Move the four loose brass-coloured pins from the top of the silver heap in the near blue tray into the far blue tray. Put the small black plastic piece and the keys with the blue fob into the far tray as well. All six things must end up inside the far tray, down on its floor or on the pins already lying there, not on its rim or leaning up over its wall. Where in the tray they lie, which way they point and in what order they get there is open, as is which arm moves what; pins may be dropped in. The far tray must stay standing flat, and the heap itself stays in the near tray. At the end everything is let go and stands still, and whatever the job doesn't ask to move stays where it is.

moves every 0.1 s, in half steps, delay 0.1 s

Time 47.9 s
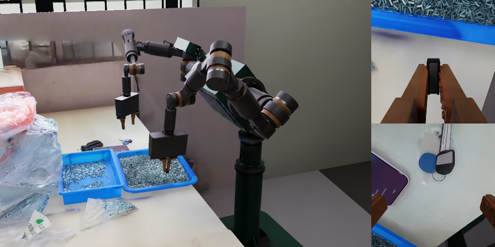C520 R430683752500600500549500587072e426585825 L477676620490599508588505548007e526559569 E500562

L417438518506468507493
L416436520506466507494
L416434520508466507493
L416434520508468507493
L422440518508468507493
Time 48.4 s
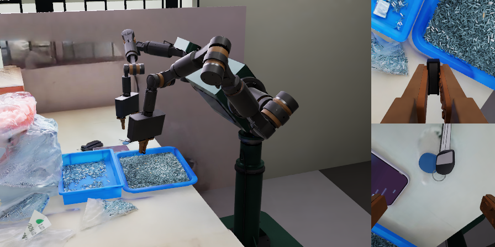C520 R430683752500600500549500587072e426585825 L455658624481598510568506573007e525557575 E500562

L429446517506468507493
L461470510502482505493
L491494505
hold
hold
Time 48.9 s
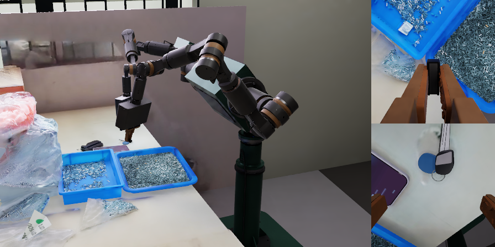C520 R430683752500600500549500587072e427585825 L446651627476597509556506582007e521557581 E500562

hold
L486512499503494499493e488510504
L450546501504482500493e457534515
L412592506506468500493e424568534
L392632511508458501493e404598550
L389658518508456501493e403620560
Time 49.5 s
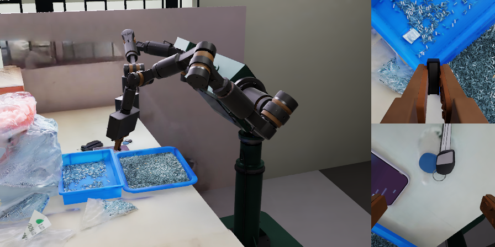C520 R430683752500600500549500587072e426585825 L429667627472596508535502594007e511569587 E500562

L401666527509460504493e413632566
L423654536509466506493e433624566
L449624536507476505493e456604556
L472578526504486501493e477566536
L495534513e491528516
